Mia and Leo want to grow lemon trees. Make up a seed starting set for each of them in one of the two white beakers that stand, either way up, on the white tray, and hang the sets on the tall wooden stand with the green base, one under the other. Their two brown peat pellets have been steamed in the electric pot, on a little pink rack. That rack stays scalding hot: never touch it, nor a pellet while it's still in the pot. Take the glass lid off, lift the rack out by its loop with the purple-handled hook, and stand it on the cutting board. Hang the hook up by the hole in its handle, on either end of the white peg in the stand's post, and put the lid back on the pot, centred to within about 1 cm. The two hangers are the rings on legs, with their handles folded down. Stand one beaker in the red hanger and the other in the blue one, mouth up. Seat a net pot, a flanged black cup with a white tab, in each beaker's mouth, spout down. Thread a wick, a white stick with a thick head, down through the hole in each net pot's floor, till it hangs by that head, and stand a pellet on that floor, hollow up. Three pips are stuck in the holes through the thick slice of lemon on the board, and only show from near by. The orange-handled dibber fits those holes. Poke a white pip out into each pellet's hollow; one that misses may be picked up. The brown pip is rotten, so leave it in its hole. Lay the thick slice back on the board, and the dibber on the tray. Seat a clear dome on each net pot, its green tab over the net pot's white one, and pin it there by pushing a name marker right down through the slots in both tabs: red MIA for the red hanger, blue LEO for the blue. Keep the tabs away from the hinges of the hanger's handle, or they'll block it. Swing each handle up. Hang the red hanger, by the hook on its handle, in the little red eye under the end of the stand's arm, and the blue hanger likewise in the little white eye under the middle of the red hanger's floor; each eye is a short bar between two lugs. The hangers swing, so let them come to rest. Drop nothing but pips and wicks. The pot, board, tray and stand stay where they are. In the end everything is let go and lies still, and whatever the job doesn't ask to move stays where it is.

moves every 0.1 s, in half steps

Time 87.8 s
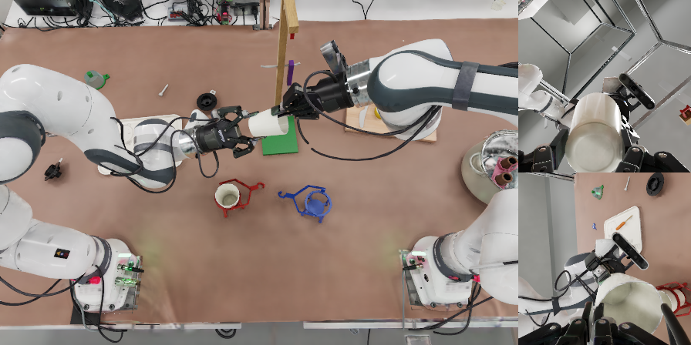C569 R505660351415553500553585500005e645593279 L499672351591458501470438573058e388602310

R500496500 L502502498500500500524
L500502500500498500520
R504502502 L494504510500496502507
R506504502 L490504516
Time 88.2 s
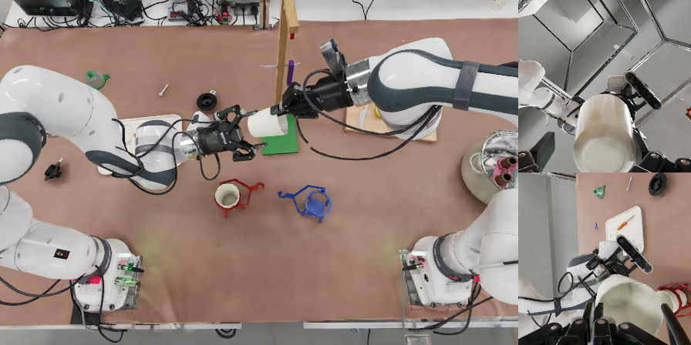C569 R504659351415552500552585501004e645593279 L500672349590457499471438573080e388602310

R506504502 L490504516
R506504502 L490502516
R504504500 L492502514
R504506498 L494498510
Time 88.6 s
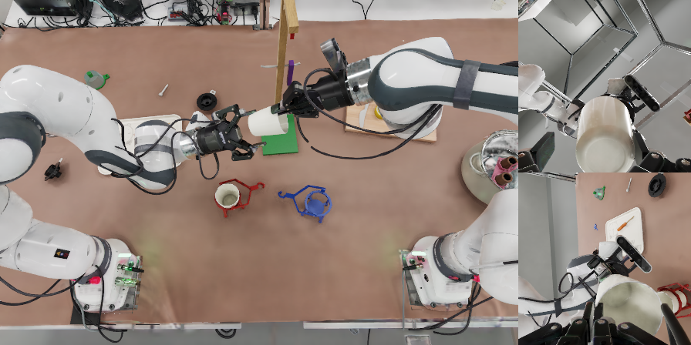C569 R504658352415552500552585501004e645593279 L499673351591459501471438573080e388602310

R502506496 L496494506
R502506496 L498492504
R502506494 L498490504
R502506494 L500490504
R502506494 L500490502
R500506494 L500490502
R500506494 L500492500
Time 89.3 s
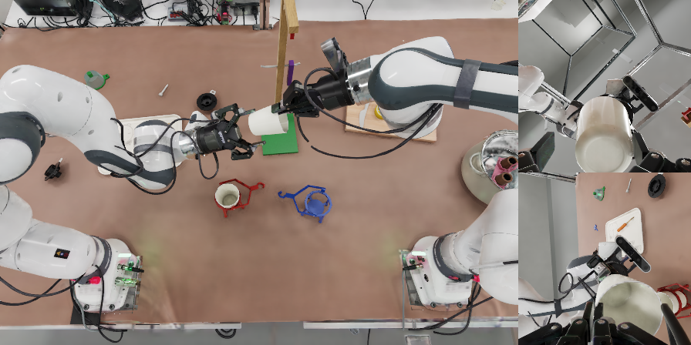C569 R505658352415552500552585500004e645593279 L499673351591459502471438573080e388602310

R500506494 L500492500
R502506494 L500496500
R502506494
R500504496
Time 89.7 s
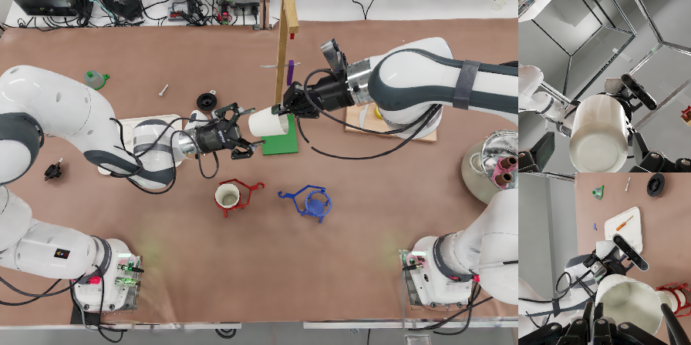C569 R505659352415553500553585500004e645593279 L499673351591459501471438572080e388602309

hold
hold
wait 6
R516488502 L486508500
R530480500 L474514500
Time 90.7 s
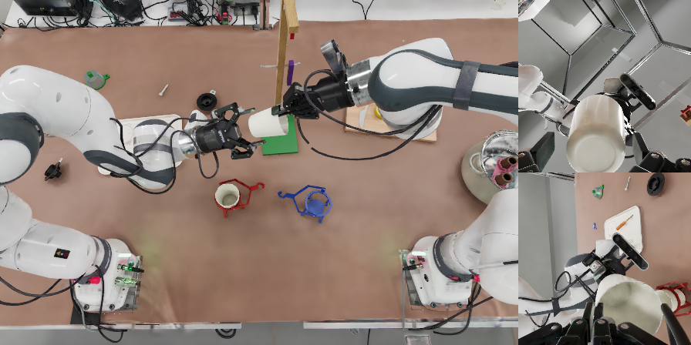C569 R505659351415552500552585500004e645593279 L499672351591458502470438572080e387602309

R552480492500500494497 L456522500
R572488485500498486497 L442530495
R572520469500496472497 L440532489
R562548457500496462497 L444532485
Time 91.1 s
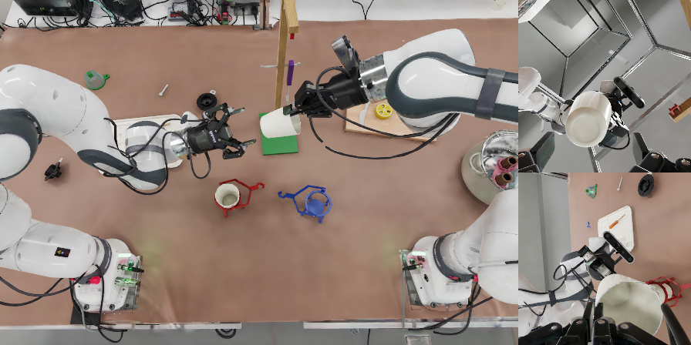C569 R513658349419559498559581501004e651594275 L491675353591458504468439573080e386602310

R542552462500498466497 L462526486502506500500
R532566462502498462497 L462526484504508502480
R532576464502496458497 L460526484506510506480
R528564474502498464497 L464524486506510506480
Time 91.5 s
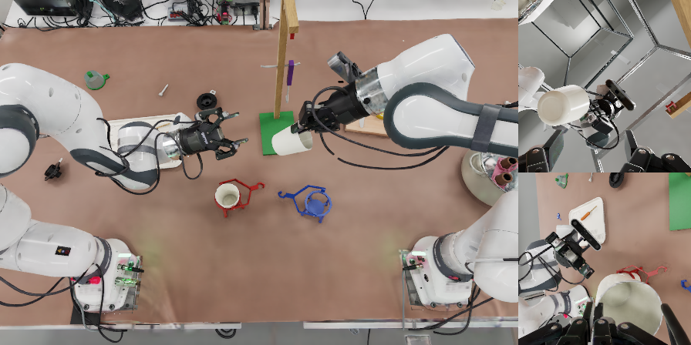C569 R517666341431572497572569503004e651594270 L486677353591459503470438573062e384602311

R528566476502498464497 L444528487508510510495
R530570474502498460497 L428532485510512514500
R528564480502498464497 L430530485510512514500
R524562482502500464497 L420530485512512516500
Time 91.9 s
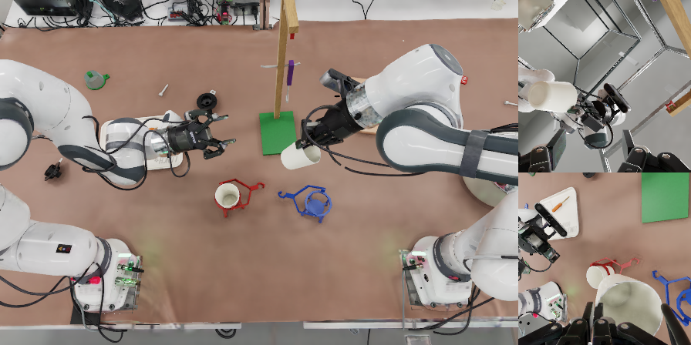C569 R521675335444583496583556505004e649594267 L477682354593464499476435572060e381602312

R524562484502500464497 L416528481514514518500
R524566484502498462497 L408530479516514520500
R516554492502500470497 L426522481514512516500
R514556494502500470497 L426526481514512518500
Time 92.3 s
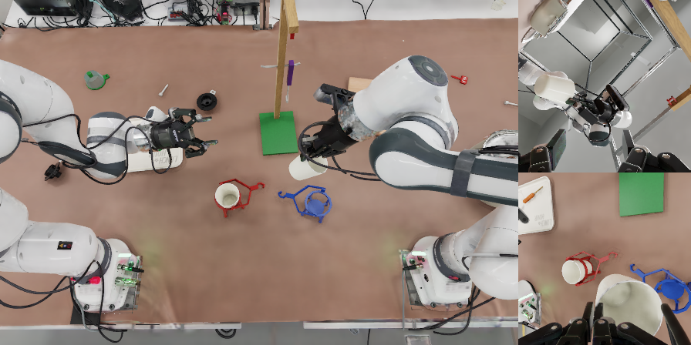C569 R524681331457590496590543507004e647594265 L465685354595470493483430570060e376601311

R514560492502498468497 L424530477514512520500
R516564488502498464497 L414534479516514522500
R510554494502498470497 L426530483514512520500
R508552494502500470497 L424534487514512520500
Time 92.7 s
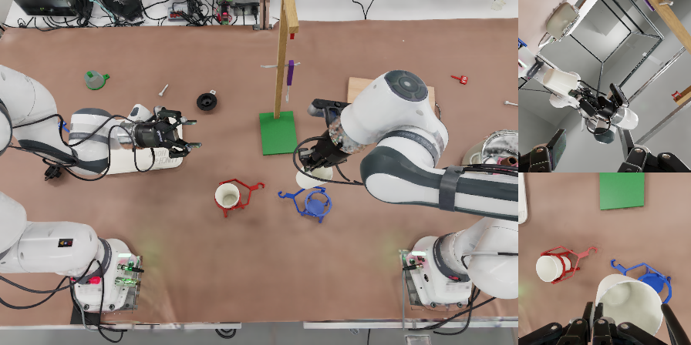C569 R528689326470595497595530509004e644594265 L454688353597477488491426567060e373600310

R510554492502498468497 L422536487516514522500
R512558488502498464497 L412542489518516524500
R504548494500498470497 L426536493514512520500
R504548494500498470497 L424536497516512522500
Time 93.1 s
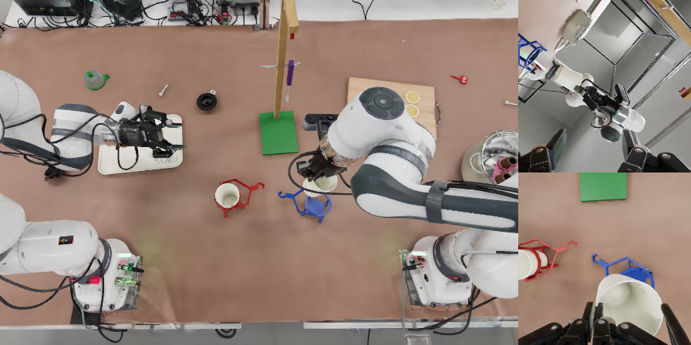C569 R531696322484599499598516511004e641594266 L443692353597485484498423563060e369600309

R506550494502498468497 L420540493516514522500
R508556490502498464497 L410544493518516524500
R502548492502500470497 L424538495516514520500
R500546494500500474497 L420540497516514520500
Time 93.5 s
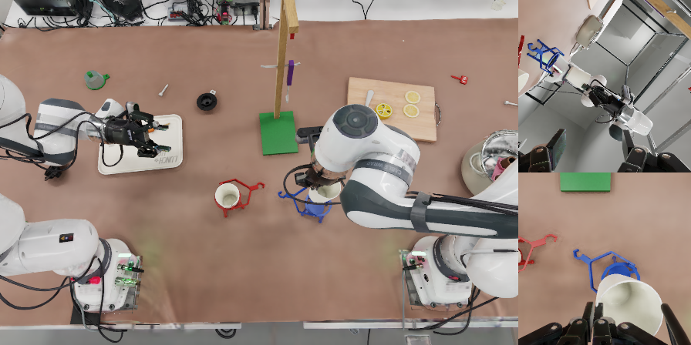C569 R533702319497600500599503513004e637593268 L433696353598492479506420559060e367600309

R500548496500500474497 L416542495516514522500
R504550496500498472497 L406548495518516524500
R498542498500498478497 L420542495516514520500
R492540504500500484497 L416544497516514520500
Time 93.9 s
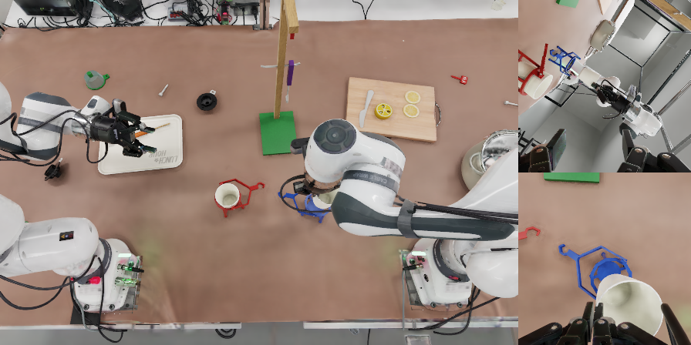C569 R535708316508600501599492514004e632593271 L421699353597502475515416553060e364600308

R490538510498500490497 L412548495516514520500
R492538512498500492497 L402552497516516522500
R490532514500500494497 L416546499514514518500
R488524514 L412548499514514518500
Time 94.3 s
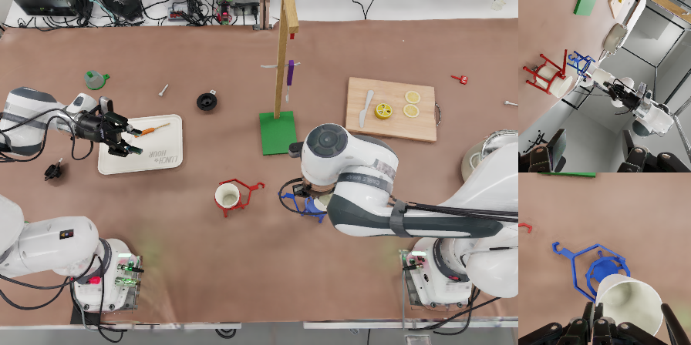C569 R536712315511599501598489514004e629593273 L410703353595511472523414546060e362600308

R486518514 L408554499514516518500
R486514514 L396560499516518520500
R484514514 L410554501512514516500
R486514514 L408556501512514516500
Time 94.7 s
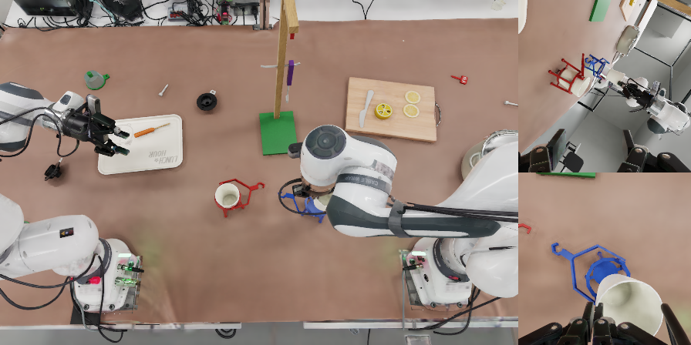C569 R536713316511599502598489514004e628593274 L399706353593519469531413539060e360601308

R486512512 L404558499514516516500
R488510508 L394562499516518518500
R492504504 L408554499512516516500
R496500500 L404554501512516516500
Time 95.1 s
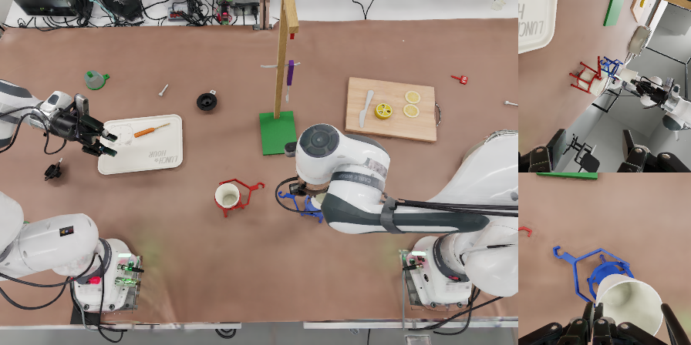C569 R534714317512599501598488514004e626593276 L387711353591527467537413532060e358602310

L400556499514516518500
R502496498 L390560499516518518500
R504496498 L404552499512516516500
R506496498 L402552499512516516500
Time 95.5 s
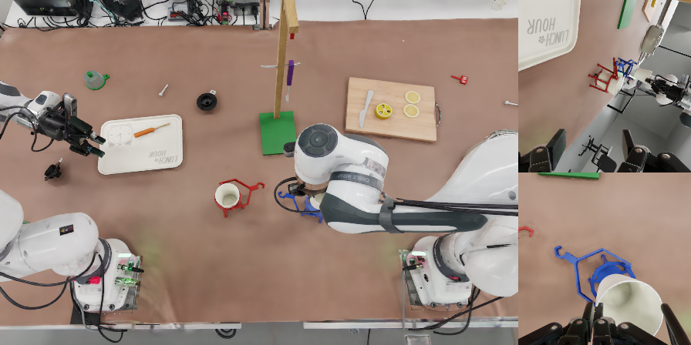C569 R534715317512599501598488514003e625593276 L376715353587535466544413524060e355603311

R506498500 L396554499512516516500
R506496500 L388558499514518518500
R506496500 L402552497512516516500
R506498500 L400552497512516516500
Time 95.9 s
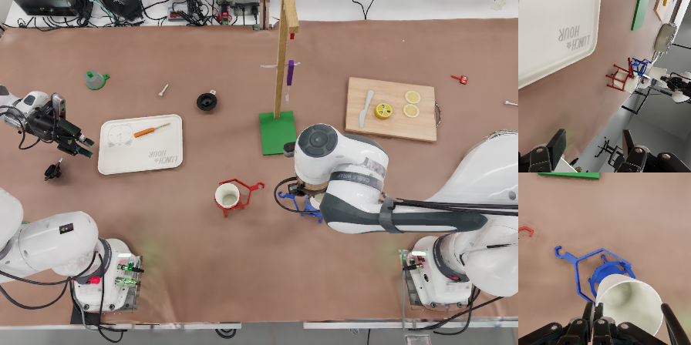C569 R534715317512599501598488514003e625593276 L365719354584542466550415516060e353604313

R506498500 L394554497512518516500
R506498500 L386556497514518518500
R506498500 L400550497512516514500
R506498500 L398550497512516514500
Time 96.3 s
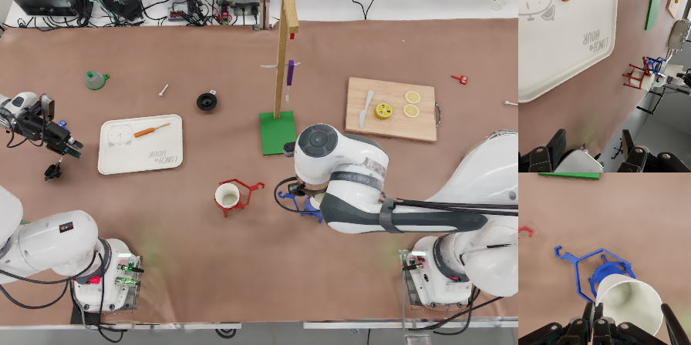C569 R533714317512599501598488514003e625593276 L354723354580550466555417508060e351606314

R506498498 L392552497512518516500
R506498498 L382556497514520516500
R506500498 L398550497510518514500
R504500498 L396550495512516514500
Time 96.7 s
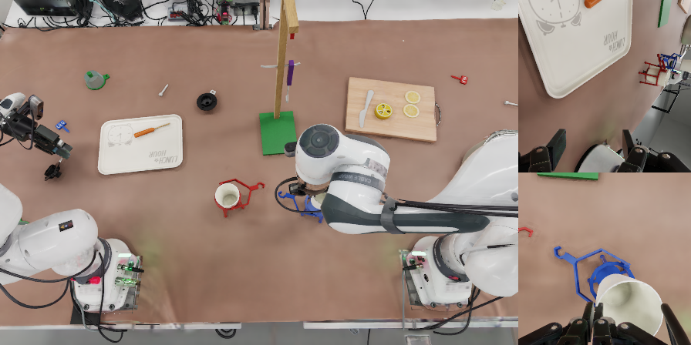C569 R534714317512599502598488514003e626593276 L342728355576556467559419499060e348608316

L390552495512518516500
L382554495514518516500
L398546493510516514500
L394546493510518514500
